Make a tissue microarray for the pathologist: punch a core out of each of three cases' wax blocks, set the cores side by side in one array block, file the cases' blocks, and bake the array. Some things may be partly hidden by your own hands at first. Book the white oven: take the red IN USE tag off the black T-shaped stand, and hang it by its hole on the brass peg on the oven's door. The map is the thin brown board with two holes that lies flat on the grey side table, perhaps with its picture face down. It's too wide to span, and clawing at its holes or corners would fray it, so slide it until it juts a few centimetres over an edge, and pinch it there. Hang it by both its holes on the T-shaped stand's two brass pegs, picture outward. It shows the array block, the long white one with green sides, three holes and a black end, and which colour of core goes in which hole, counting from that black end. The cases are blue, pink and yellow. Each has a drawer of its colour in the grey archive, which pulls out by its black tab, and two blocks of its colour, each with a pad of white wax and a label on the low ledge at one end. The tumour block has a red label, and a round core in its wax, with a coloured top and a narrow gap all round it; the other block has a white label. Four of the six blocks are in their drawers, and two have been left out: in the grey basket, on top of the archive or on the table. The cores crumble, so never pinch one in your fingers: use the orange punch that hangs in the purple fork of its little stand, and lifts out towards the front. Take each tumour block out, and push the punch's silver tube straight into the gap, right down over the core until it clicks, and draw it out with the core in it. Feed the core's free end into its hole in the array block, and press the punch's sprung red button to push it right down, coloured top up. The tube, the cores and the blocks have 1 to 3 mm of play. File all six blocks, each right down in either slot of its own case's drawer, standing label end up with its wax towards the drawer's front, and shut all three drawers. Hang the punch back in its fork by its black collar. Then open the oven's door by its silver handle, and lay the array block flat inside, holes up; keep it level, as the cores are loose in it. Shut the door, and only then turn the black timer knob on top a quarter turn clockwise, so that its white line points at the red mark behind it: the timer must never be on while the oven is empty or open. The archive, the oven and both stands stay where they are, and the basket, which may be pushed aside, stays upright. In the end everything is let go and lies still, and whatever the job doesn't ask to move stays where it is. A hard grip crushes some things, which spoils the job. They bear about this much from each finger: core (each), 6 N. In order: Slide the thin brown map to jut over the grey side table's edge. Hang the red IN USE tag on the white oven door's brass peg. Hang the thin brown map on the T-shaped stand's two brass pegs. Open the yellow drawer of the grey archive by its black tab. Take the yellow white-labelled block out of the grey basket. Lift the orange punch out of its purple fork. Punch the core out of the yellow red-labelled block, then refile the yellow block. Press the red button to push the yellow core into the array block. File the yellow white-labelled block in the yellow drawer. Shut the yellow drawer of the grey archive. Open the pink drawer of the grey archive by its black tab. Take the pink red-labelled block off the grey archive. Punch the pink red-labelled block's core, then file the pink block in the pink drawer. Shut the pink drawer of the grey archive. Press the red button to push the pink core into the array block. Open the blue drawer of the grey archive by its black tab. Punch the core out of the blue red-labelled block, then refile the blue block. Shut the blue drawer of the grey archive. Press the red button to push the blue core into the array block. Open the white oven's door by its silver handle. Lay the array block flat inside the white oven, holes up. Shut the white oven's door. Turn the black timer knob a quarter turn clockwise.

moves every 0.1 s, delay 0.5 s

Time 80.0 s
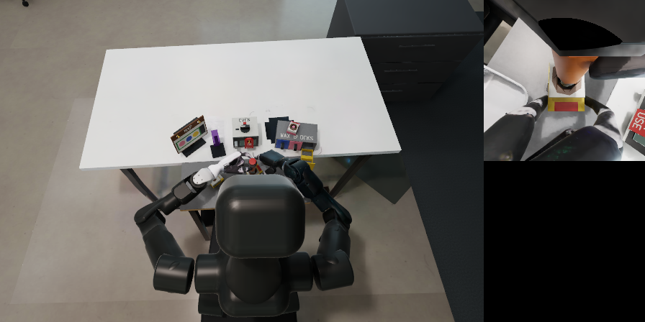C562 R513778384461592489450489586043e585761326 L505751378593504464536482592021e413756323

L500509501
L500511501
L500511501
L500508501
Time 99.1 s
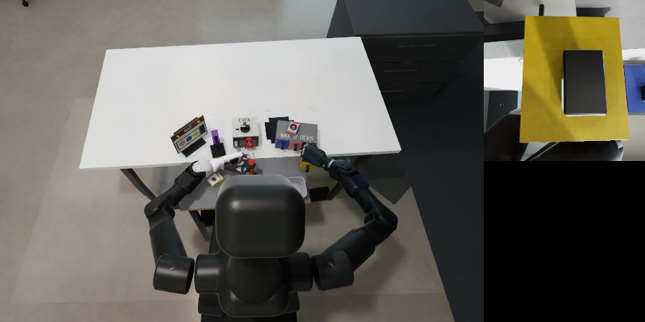C562 R571779413511547588401497514043e615741317 L504763381583500444556498583022e421755330

L499498501
L500497501
L500497501
L499497501
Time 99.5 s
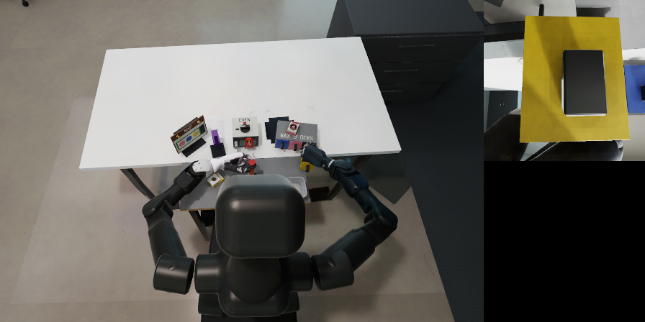C562 R571779413511547588401497514043e615741317 L505761380582501443557501582022e420754329

L499498500
hold
hold
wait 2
L501503500
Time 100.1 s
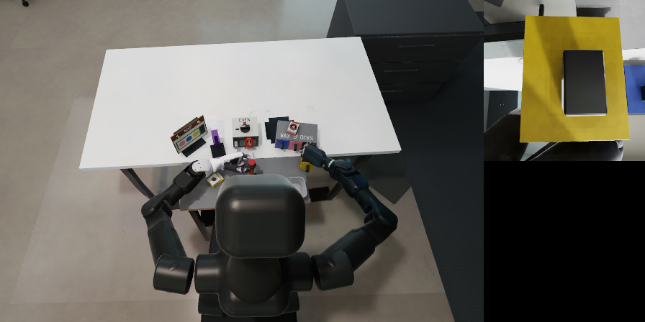C562 R571779413511547588401497514043e615741317 L505761380582501443557501582022e419754329

L501506501501500500490
L501507501
L501507499
L502506498
L502505498
L503505499
L502505499
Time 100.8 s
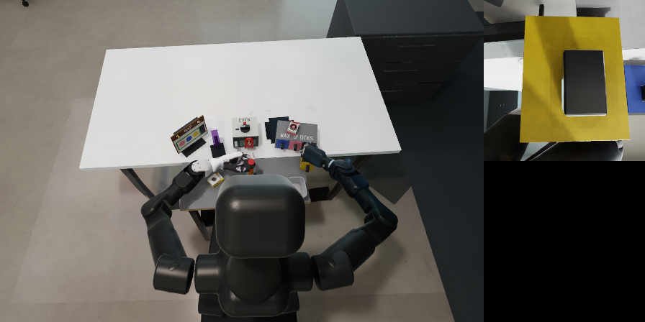C562 R571779413511547587401497514043e615741317 L504761381583501444556500583022e419754329

L502505499
L502506498
L502508497
L502507497
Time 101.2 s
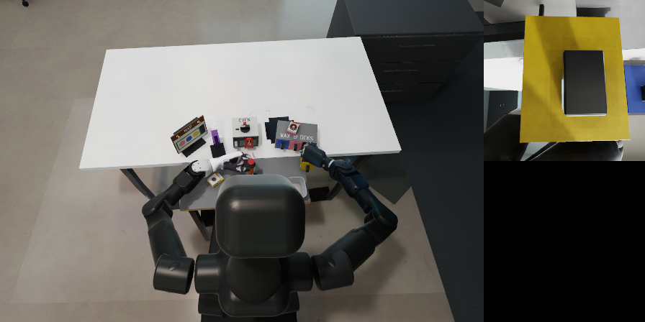C562 R571779413511547587401497514043e615741317 L504762381583501445555500583022e420754330

L502509497
L501511497
L501512497
L500500500500500500490
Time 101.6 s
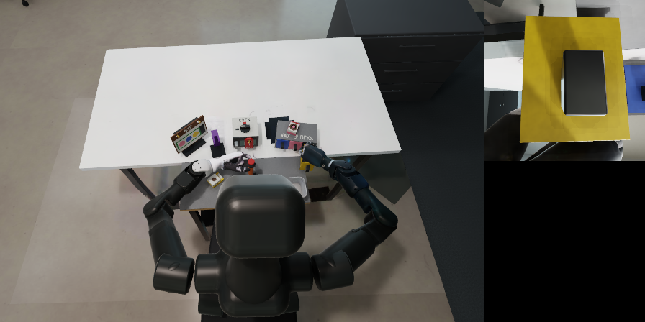C562 R571779413511547587401497514043e615741317 L504763382583501445555499583022e421754330

hold
hold
L500503499
L500497500
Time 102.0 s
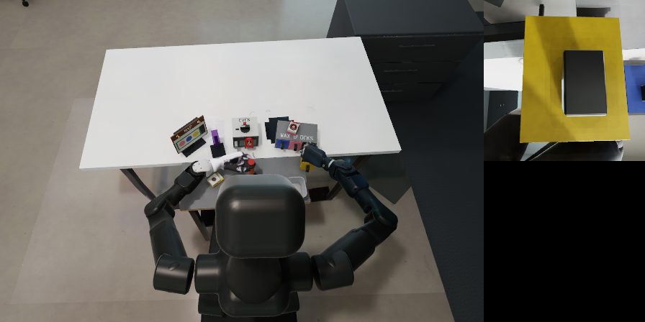C562 R571779413511547587401497514043e615741317 L504763382583501444556497583022e421755330

L500490502500499500490
L500488498499500500490
L499490494497501501490
L499493495
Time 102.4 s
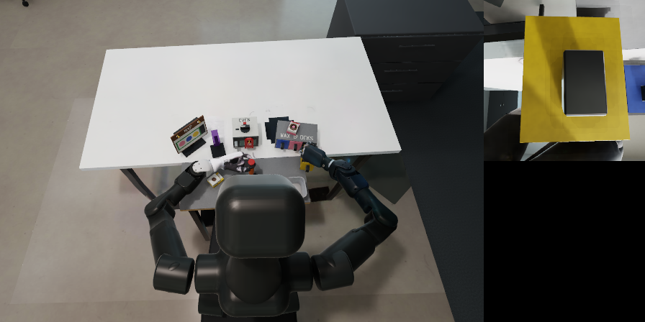C562 R571779413511547587401497514043e615741317 L505763382583501444556497583022e421755330

L499496499
hold
hold
hold
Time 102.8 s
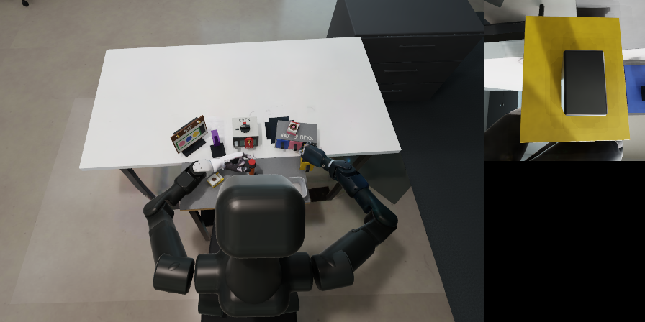C562 R571779413511547587401497514043e615741317 L505762380583500444556500583022e420754330

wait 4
L500502500501499501490
L500505499
L500505499
L501505499
L501505499501500500490
L501505498
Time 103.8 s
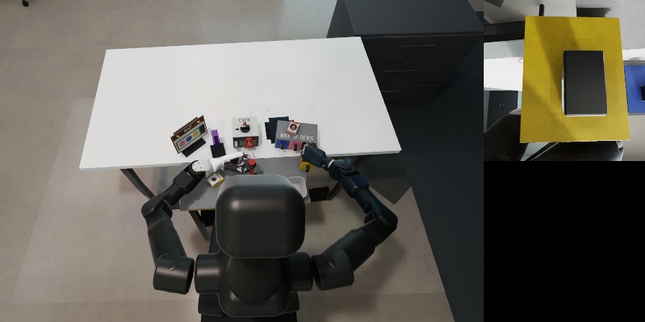C562 R571779413511547587401497514043e615741317 L505760380583500444556501583022e419754330

L501503498
L501502498
L502502498
L502502498
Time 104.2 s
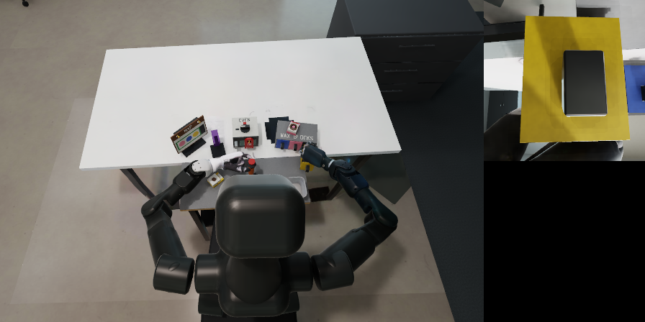C562 R571779413511547587401497514043e615741317 L504761380583501444555501583022e419754329

L502502498
L501501498
hold
hold
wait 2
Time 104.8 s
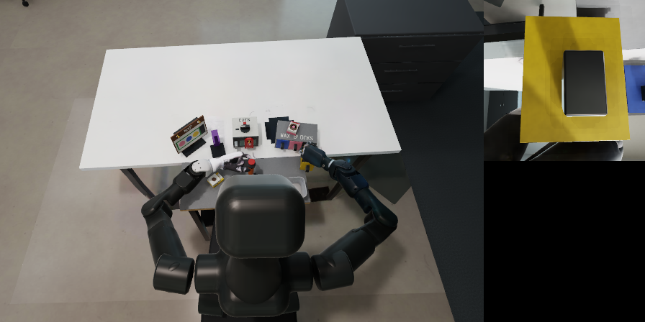C562 R571779413511547587401497514043e615741317 L504761381583502445555500583022e419754329

L500500499500500499490
L501500499
hold
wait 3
L500500499499500499490
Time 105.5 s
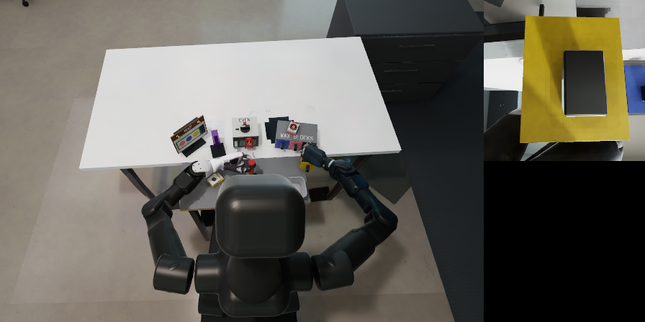C562 R571779413511547587401497514043e615741317 L505762380583502445555500583022e419754329

L500501499
L500502499
L500502500
L500503500
L500503500
L500505499
L500507499
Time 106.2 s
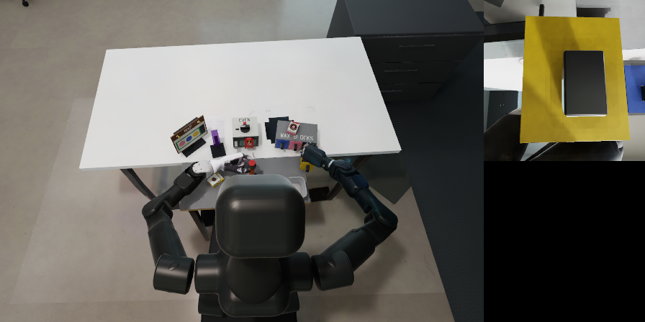C562 R571779413511547587401497514043e615741317 L505762380583501444556500583022e420755329

L500509499
L500509499
L500506499
L501503499
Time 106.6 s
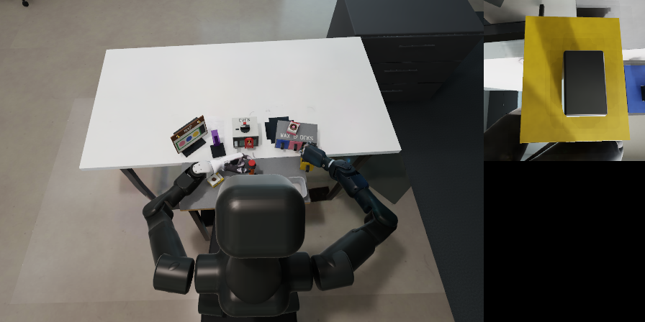C562 R571779413511547587401497514043e615741317 L505763380584500445555500584022e420755329

L501501498
L500501499
L500502499
L500502499
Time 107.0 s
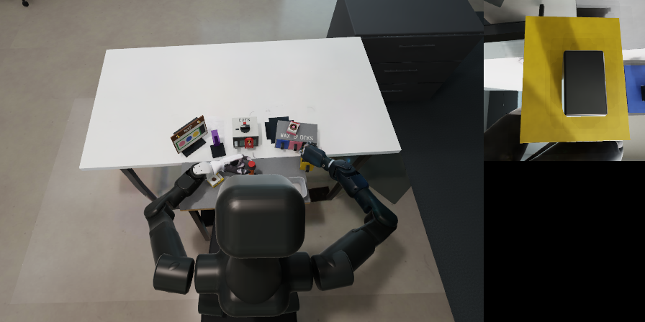C562 R571779413511547587401497514043e615741317 L505765380584500445555500584022e421756328

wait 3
R500499500500500500520
R500499500500500500520
R500500500500500500516
R500495502502501500505
R500495502
R499495502
R499496502
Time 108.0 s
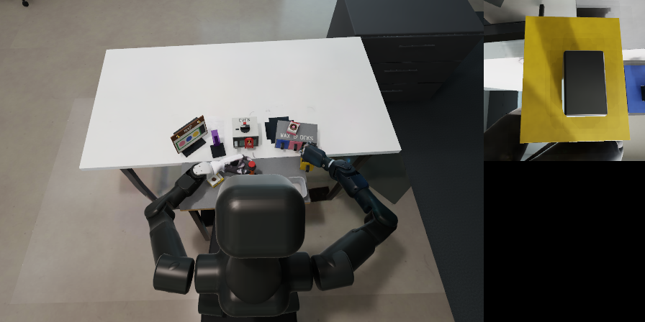C562 R571780412511548587401497514046e615741317 L505766380583500445555499583022e421756328

R499487493
R500477485
R492473481500500503500
R487476482500501505500
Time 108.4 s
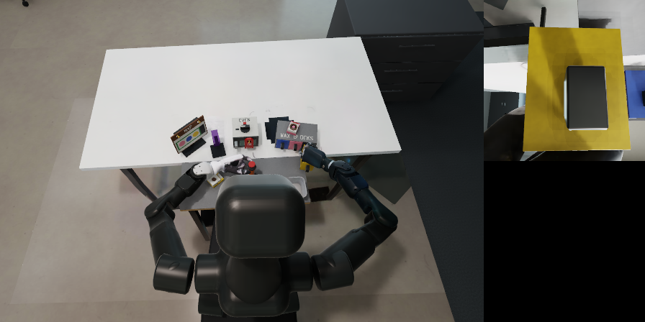C562 R572781412512548587401498515051e615741317 L505766380583500445555499583022e421756328

R475475481498502512500e509490493
R466473479496503519500e506494495
R460469480494503523460
R458467482492503526460
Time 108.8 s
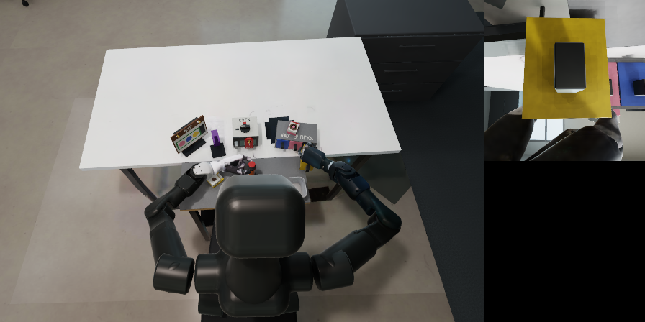C562 R570775409512548587401496515051e617740315 L505766380583500445555499583022e421756328

R455470483489502528476
R452475483487501528500
R452476484485499527500
R451477485483497526500
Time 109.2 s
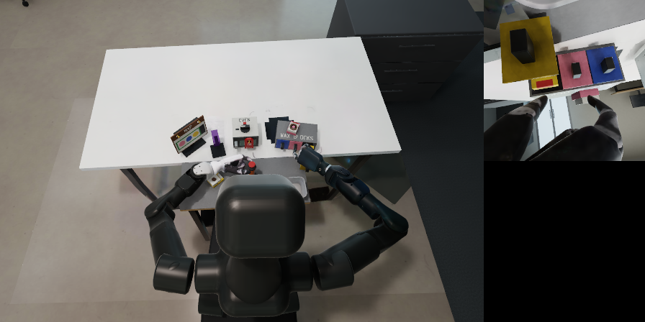C562 R560766401505555583405477521044e620738312 L505766380583500445555499583022e421756328

R453479487481494524500
R452478489481493524500
R452479489481491521500
R450482489480488519500
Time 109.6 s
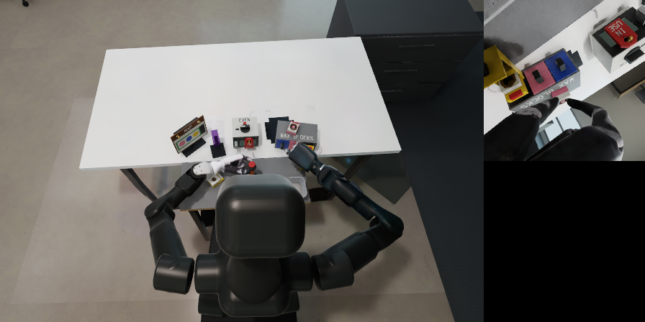C562 R545755395486568572420449532009e617742313 L505766380583500445555499583022e421756328

R454486490483488515500
R457488491486489512500
R461495491491492508500
R463502491495494505500
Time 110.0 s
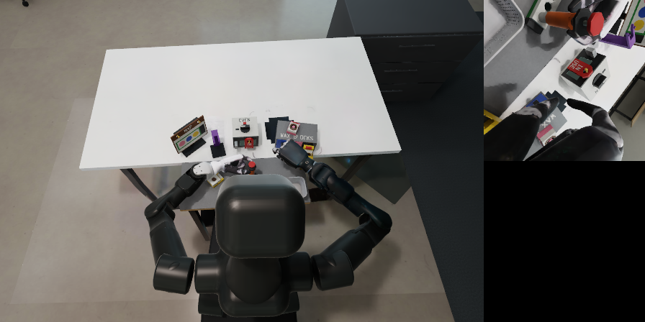C562 R528750388458577548437437545009e611746318 L505766380583500445555499583022e421756328

R476512492498496502500
R489519496
R497519499e494514492
R499519499e496512492
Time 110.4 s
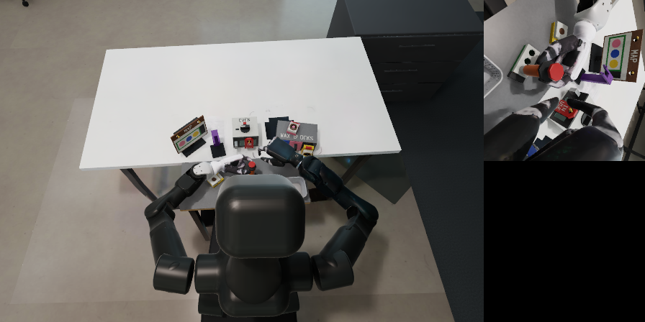C562 R512746384438575522442437552009e602748325 L505766380583500445555499583022e421756328

R498517498
R499519498
R499511498
R499509499
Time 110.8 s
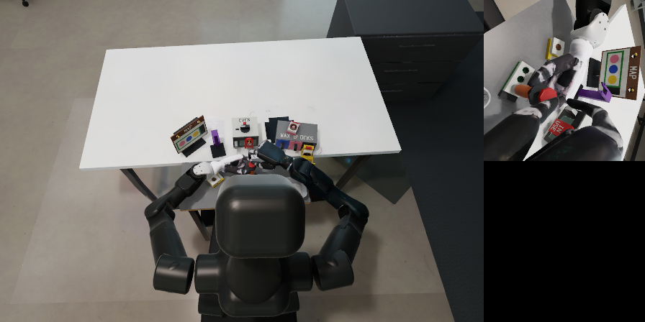C562 R504750382435574517442437551009e597752327 L505766380583500445555499583022e421756328

R500508499
R500508499
R500508498
R500508498
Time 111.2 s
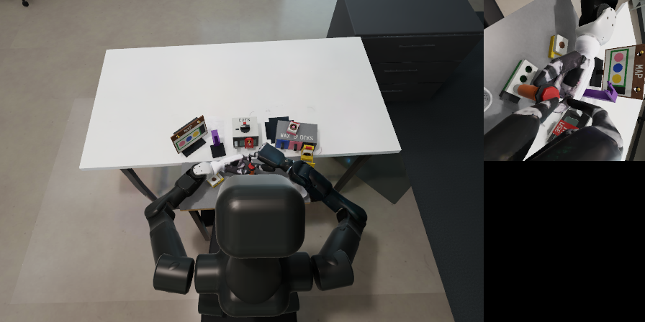C562 R504754382434573518443435551009e596755325 L505766380583500445555499583022e421756328

R500508499
R500508499
R500510498
R500512498
R500514498
R500516498
R500515498498500498500
R500500500500500500500
hold
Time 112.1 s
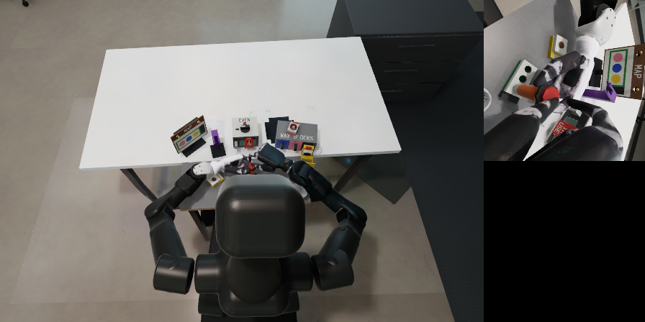C562 R504754382434572519443435550009e596755324 L505766380583500445555499583022e421756328

hold
R500502500
R501488500
R501473501
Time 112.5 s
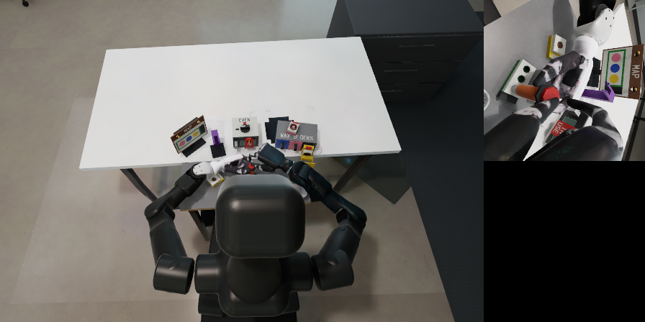C562 R504754382433571520444434550009e596756324 L505766380583500445555499583022e421756328

R513463501
R524458501503500501500
R523475504 L499492502
R515491504 L499483503
R508498502 L498478504
R506498501 L497477504
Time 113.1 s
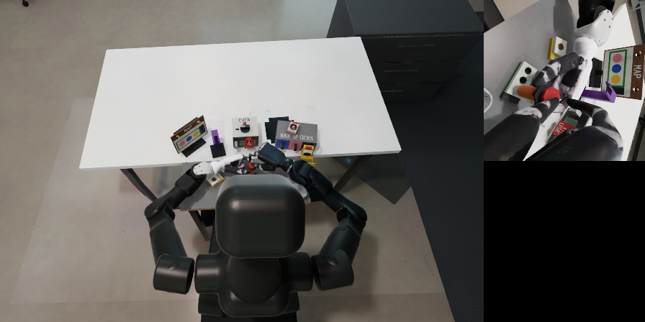C562 R505751381433573517443436552009e597754325 L505766380583500445555499583022e421756328

R502508504496500499540 L485479502502497498490
R498518507491500498540 L473484498502497497490
R488527509485500495536 L458487497502495497490
R479528509481500494519 L450490496501493497490
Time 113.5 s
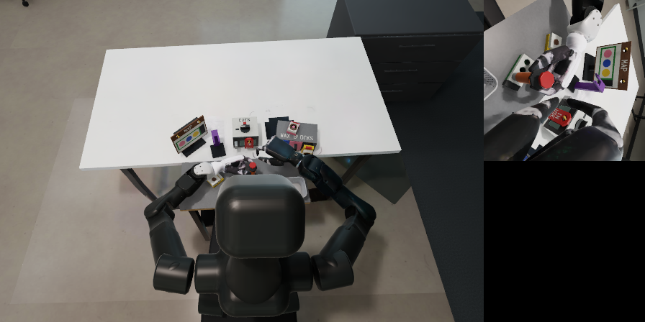C562 R511743382434572519443435550009e602749325 L506765379582500443557502582022e420756328

R467527508479500493510 L444488494501492498490e462498468
R460526508478500493500 L442489493501492499490e462496466
R454526505479499493500 L442491493501492501490
R451525504480499494500 L442492492500492502490
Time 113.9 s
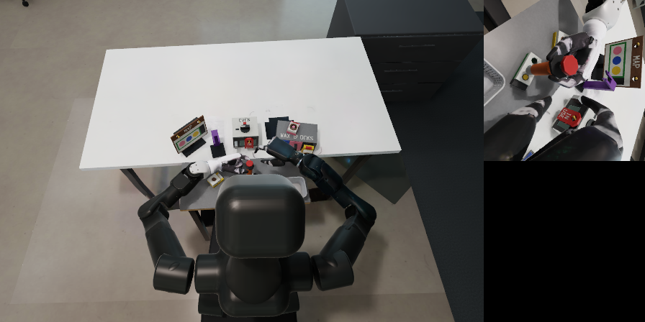C562 R513750384436576512441442557043e601749326 L501759377583499445555500583022e415754326

R450525500482499495500 L443491492500493502490
R450526499483499496500 L444492493501494502490
R452527496486498497500 L452492494501496501490
R453528495489498498500 L459491496502497500490
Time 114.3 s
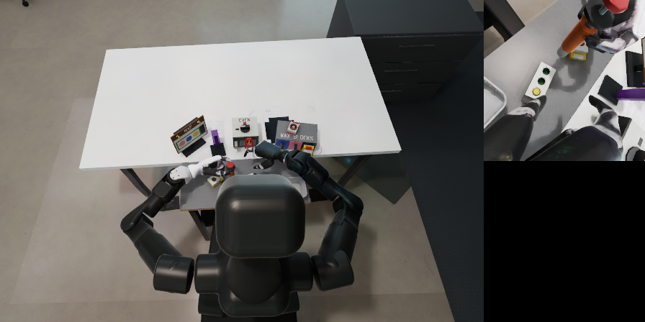C562 R503765386447584487437471572054e590748334 L482756374588498452548499588022e402753316

R460526493494498499500 L476492499502498500490
R466524492 L489493502
R479512494 L496493502
R490503497 L498493502e501503498
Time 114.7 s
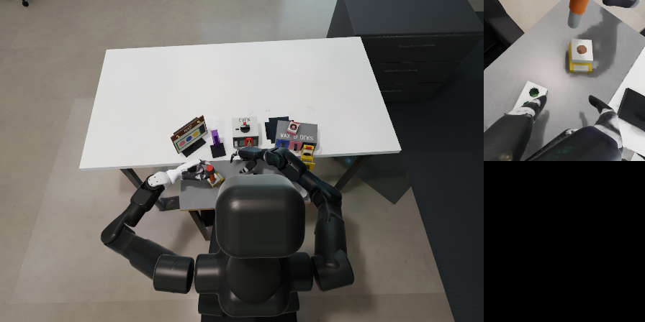C562 R489779387454582466436496577054e572748341 L462755370591500458542501591022e391747305

R496498500 L498493502e501503498
R498498501 L499493502
R498497501 L500496501
R499498502 L500497501
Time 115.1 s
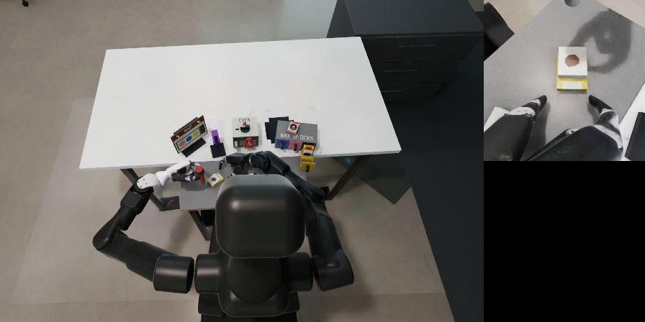C562 R476789384457580458435505576054e559749342 L455755369591501459541502591022e387745301

R499499502 L499498501
hold
hold
hold
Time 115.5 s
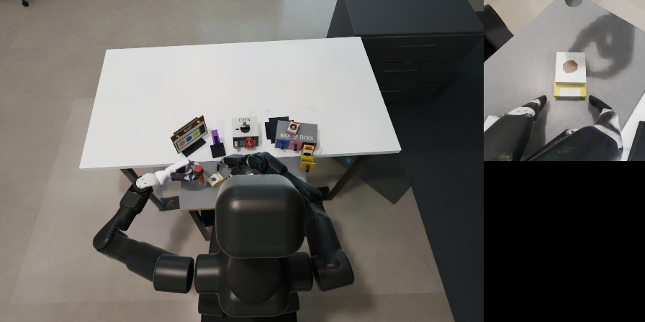C562 R475789384457580458434504575054e557750341 L454753369591501460540500591022e387745301

hold
R498503499
R496505497500501500500
R495506497
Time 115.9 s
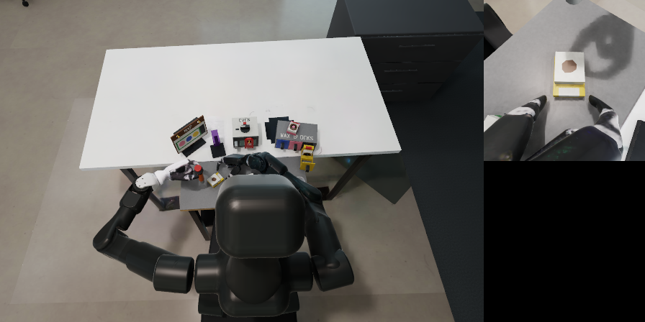C562 R475789384457580459435504576054e557750341 L454753369592501460540499592022e387745301

R495507495
R494507495
R494507496500501500500
R495506496
R498504497
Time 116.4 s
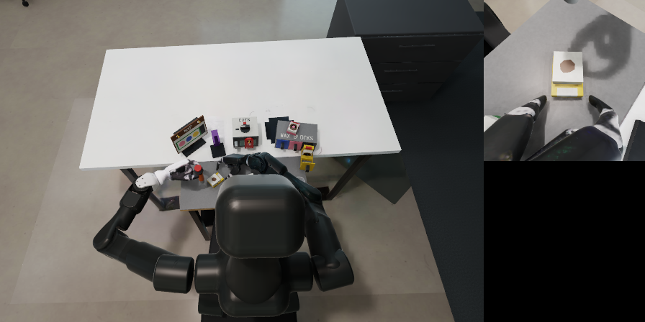C562 R474790384456580460435503576054e557750341 L454752369592501460540499592022e387745301

R499503498
R500502499
hold
hold
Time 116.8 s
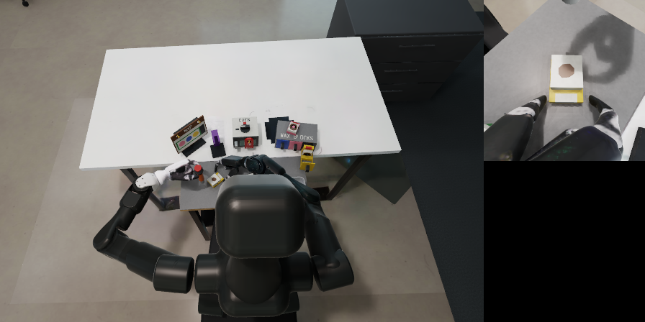C562 R472792383456580460435502576054e555751340 L454752369592501460540499592022e387745301

hold
hold
hold
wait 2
R500500500500500500460
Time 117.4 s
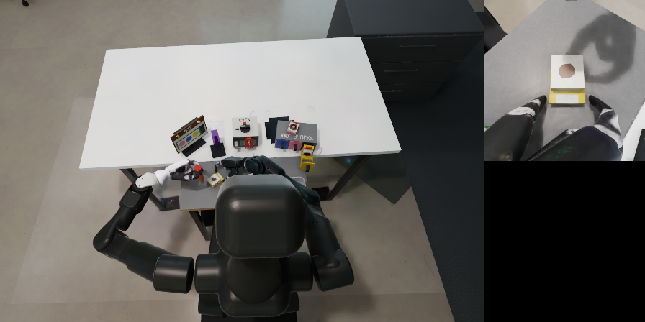C562 R472792383456580460436503577054e555752340 L454752369592501460540499592022e387745301

R500500500500500500460
R500500500500500499463
R500500500500500500463
R500500500500500500463
R500488501
R500476501
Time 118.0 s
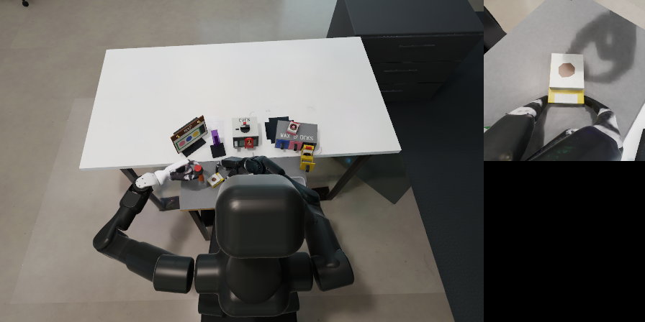C562 R472793383456580460436503577043e555752340 L454752369592501460540499592022e387745301

R512472503503500500490
R525471508508502500490
R541473511515503496490
R549472512521504494490
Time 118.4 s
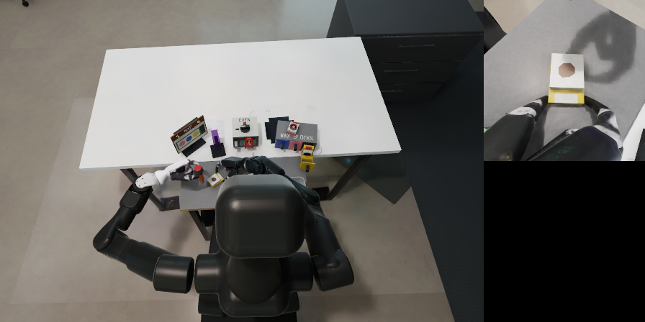C562 R472793382456580460436503577043e556752340 L454752369592501460540499592022e387745301

R556473512526503492490
R560474511528502491490e553497486
R563475511529500490490e552497483
R563478508528499489490
